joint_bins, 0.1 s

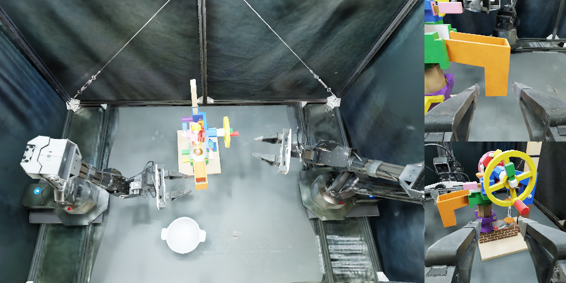R joints -45 -32 76 137 52 -151, 113 -176 221, 20 98 -2, 98 -20 2, 44. L joints -2 12 64 -7 -75 1, 14 58 133, 9 -100 -2, -100 -9 1, 40. Camera -251 -6 1043, 43 -2 -90, -2 -100 2

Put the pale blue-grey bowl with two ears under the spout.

115 124 123 100 130 136 188 128 115 129 133 152 121 170
